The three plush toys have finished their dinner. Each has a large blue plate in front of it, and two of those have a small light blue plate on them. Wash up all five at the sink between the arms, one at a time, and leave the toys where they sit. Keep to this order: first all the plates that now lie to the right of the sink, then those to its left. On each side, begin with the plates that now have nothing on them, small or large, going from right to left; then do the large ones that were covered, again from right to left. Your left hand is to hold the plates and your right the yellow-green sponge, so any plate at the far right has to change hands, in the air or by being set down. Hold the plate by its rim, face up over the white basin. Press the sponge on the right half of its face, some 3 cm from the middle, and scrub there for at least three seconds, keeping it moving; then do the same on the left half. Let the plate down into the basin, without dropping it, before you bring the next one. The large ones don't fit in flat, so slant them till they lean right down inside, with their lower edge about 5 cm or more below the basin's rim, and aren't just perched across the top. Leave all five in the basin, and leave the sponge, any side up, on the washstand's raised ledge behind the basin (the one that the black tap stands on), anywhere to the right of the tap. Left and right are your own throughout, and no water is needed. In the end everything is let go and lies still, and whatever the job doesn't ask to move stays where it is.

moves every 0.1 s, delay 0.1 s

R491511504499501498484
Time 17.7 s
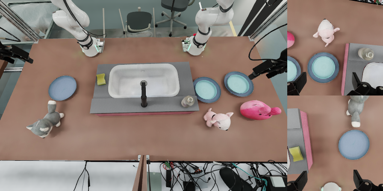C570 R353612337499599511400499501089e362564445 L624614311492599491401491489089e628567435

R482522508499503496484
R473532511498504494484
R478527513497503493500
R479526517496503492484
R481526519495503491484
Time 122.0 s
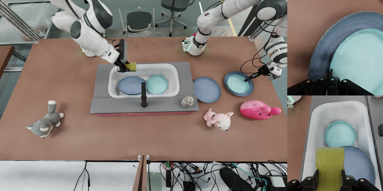C570 R474658360547588509504509400043e375565446 L727731368469594487413466464003e663589410

L498499499
L498499499
L498499499
L498499499
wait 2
L498477500
L497455500500501500498
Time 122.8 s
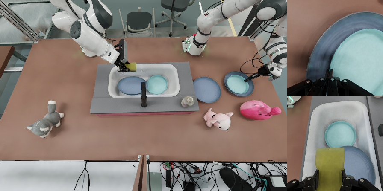C570 R474658360547588509504509400043e375565446 L727731368469594488413467465003e662588411

L484438495500505501498
L469428490498509502498
L456426487498513502498
L447430488498515502498
L443434489498516502498
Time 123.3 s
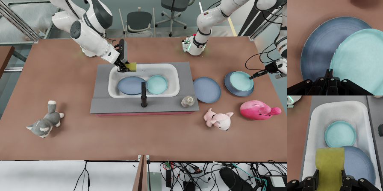C570 R474658360547588509504509400043e375565446 L721712365468595493409468474003e656580417

L443436490498516502498
L445437491498516502498
L447437491498516502498
L462453495498511501498
L476470498498506501498
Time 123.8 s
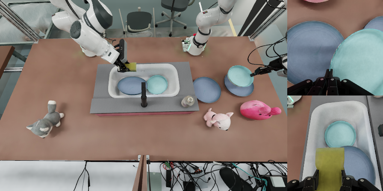C570 R474658360547588509504509400043e375565446 L701689359467594501406467497003e646571430

L488485502
L493493504
L495495503
L496494502
L497493501
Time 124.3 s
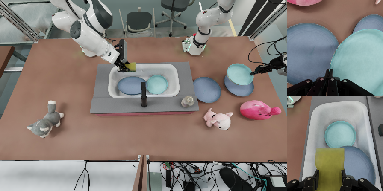C570 R474658360547588509504509400043e375565446 L699687360466594501406466499003e644569434

L497493501
L498495501
L499497501
hold
hold
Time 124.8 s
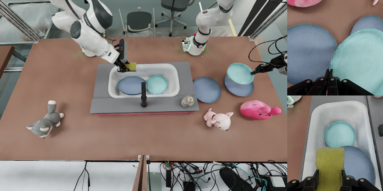C570 R474658360547588509504509400043e375565446 L698685360466594500406466499003e644568435

hold
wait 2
L486501499
L471500499
L458499499
L462498499
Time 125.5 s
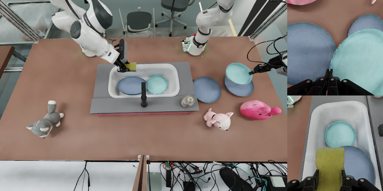C570 R474658360547588509504509400043e375565446 L692685360465594502406465499003e643567438

L460497499497500499498
L459498499497499499498
L455499499
L463499498
L461499498497500499498
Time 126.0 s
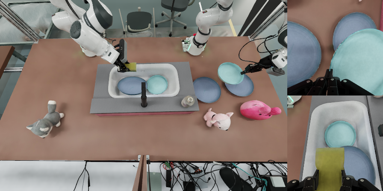C570 R474658360547588509504509400043e375565446 L676685360464593502407464499003e639565446

L460499497
L456499497
L463499497
L462498497498499500498
L460498497
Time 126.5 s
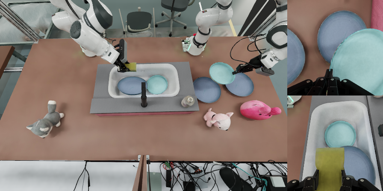C570 R474658360547588509504509400043e375565446 L662684361464593502407464499003e636564453

L456498496
L463499495497499500498
L460498495496499501498
L457498494496499502498
L452497494496498502498
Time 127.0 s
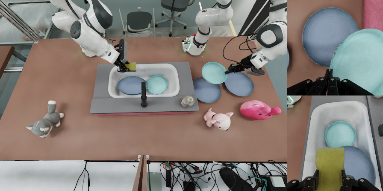C570 R474658360547588509504509400043e375565446 L648684362465594504406465500003e634564458

L458497493496498503498
L455496492496497503498
L453496492496497504498
L448496491496497504498
L456496492496497504498
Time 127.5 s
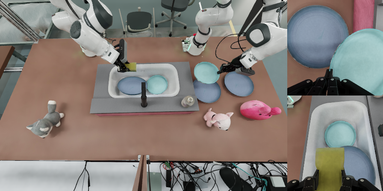C570 R474658360547588509504509400043e375565446 L633684362466594504406466500003e632564462

L455496492496497504498
L453495493496497504498
L448495493496497505498
L455495493496497505498
L454495493496497505498
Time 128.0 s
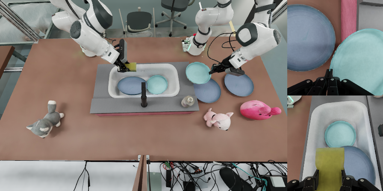C570 R474658360547588509504509400043e375565446 L617684361465594503406465501003e631564464

L453495493497497504498
L448495493497497504498
L455495493497498504498
L453496494497498505498
L452496494497497505498
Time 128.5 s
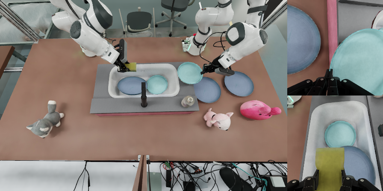C570 R474658360547588509504509400043e375565446 L602683361465594503406465501003e629564465

L448496494497497505498
L455496494498497505498
L454496494498497505498
L452497493498497505498
L447497492498497505498
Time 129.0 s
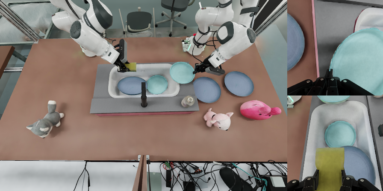C570 R474658360547588509504509400043e375565446 L588682362464593501407464501003e628564465

L454498492499498505498
L453499491499498505498
L450500489500498505498
L444500487500498505498
L450500486501498505498
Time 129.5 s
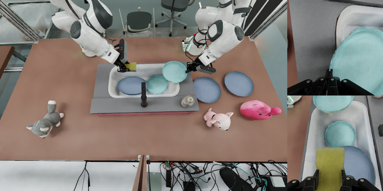C570 R474658360547588509504509400043e375565446 L573682363463593500407463502003e627564464

L448500485501498505498
L446500485501498505498
L441500485501497506498
L448500487501498506498
L447501487501498506498
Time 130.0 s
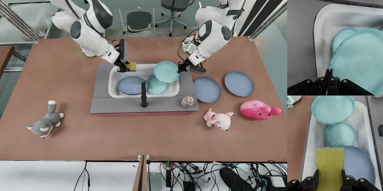C570 R474658360547588509504509400043e375565446 L558681363463593500407463502003e624564459

L446501487501498505498
L441500487501497505498
L447501488501498505498
L446501488501498505498
L445502487501498505498
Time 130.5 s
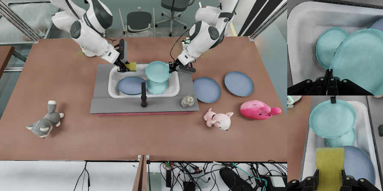C570 R474658360547588509504509400043e375565446 L543680363462592499408462502003e621564454

L441502487502498505498
L449502488502498505498
R500501500 L448503488502498504498
L447503487501498503498
R500502500 L443503487501499503498
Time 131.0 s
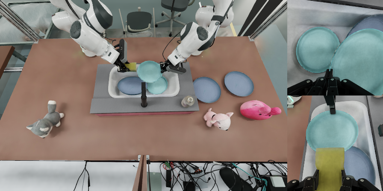C570 R474658360547588509504509400043e376565446 L527680362459591499409459501003e617565447

L450504488
R501514500500500501490 L449505487
R502526500500500502490 L448506487
R503535499500500503490 L446505487
R504534498499500503490 L452505488500499503498
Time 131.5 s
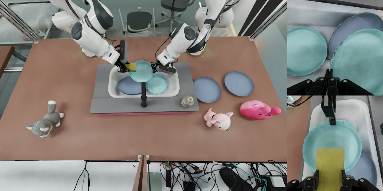C570 R474662360547588510503510401043e376565445 L512679362459591500409459501003e612567441

R503533497499500503490 L464506488501499503498
R502530496498499502490 L477507488
R500528496498499502490 L486507488
R500525497498499502490 L489505488
R501520498498499502490 L490505489
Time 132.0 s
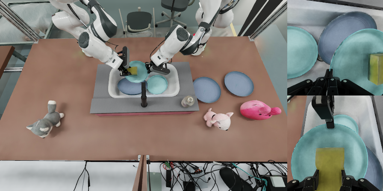C570 R475671360546588511503510401043e378567440 L505679362458591500409458502003e609568436

R501517498 L491505490
R501515498 L493505493
R501515499 L496503496
R501515499 L498501499
R502515499
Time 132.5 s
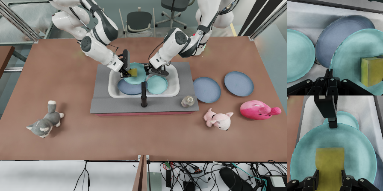C570 R474676360545588511503510401043e378567438 L503681359456590500410456500003e607570433

R502513499 L502498502
R502510499 L502498502
R502508499 L502498501
R502507499 L502498502
R502507500 L502498502
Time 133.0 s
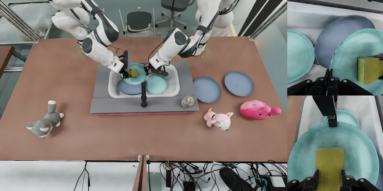C570 R475678360545589510503510401043e379568437 L503681359457590500410457500003e607570433

R502506500 L502498502
R501505500 L502498502
R499504500 L502497502
R498504499 L501497501
R497503499 L501496501
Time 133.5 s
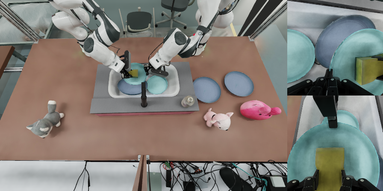C570 R476679360545589509504509400043e379568437 L503681359457590500410457500003e607570433

R497502499 L501496501
R497502498 L501496501
R498501498 L501497501
R498501499 L502497501
R498501499 L502498501
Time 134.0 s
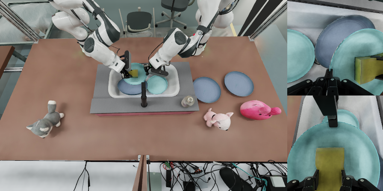C570 R475679360545589509504508400043e379568437 L503681359457590500410457500003e607570433

R498501499 L502499501
R498501499
hold
hold
hold
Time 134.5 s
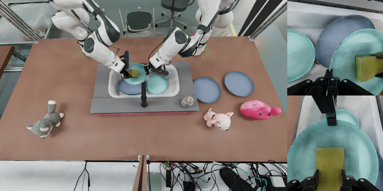C570 R475679359544589509504508400043e379568436 L503680360457590500410457500003e608569434

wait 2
R500499493500500498490
R500498486500500496490
R505498489500499496490
R512498493500499496490
R512498506500499496490
R511497517500499496490
R506496522500499496490 L498499501
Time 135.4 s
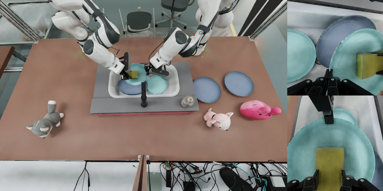C570 R475680358545589509503509400043e379568436 L504681359457590500410457500003e608569434

R500496526500499496490 L497498500
R495494520500499496490 L497497499
R490493512500499496490 L497496497
R492493500500499496490 L498496496
R493494489500499497490 L499497495
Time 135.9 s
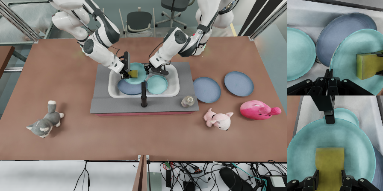C570 R474680360545589509504508400043e379568436 L503681360457590500410457501004e608569434

R499494485500499497490 L499499496
R505495483501499497490 L500500498
R511497492501498497490
R516498501501497497490 L500503503
R514498513501497498490 L498503504
